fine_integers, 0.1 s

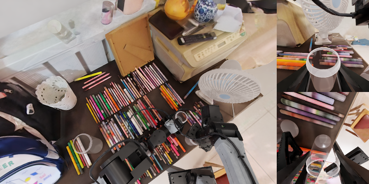R 170 -266 74, 0 1 -100, -74 -68 -1, 58. L 274 -227 55, 51 -85 -11, -86 -51 -1, 56. Camera 144 -2 793, 38 -5 -93, -14 -99 0
17030,-26592,7442,-28711,12596,-20,5806,27414,-22657,5549,16906,-9655,15256,5586

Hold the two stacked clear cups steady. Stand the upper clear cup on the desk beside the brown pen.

17035,-26593,7460,-28706,12591,-29,5394,27421,-22656,5535,16905,-9632,15249,5246
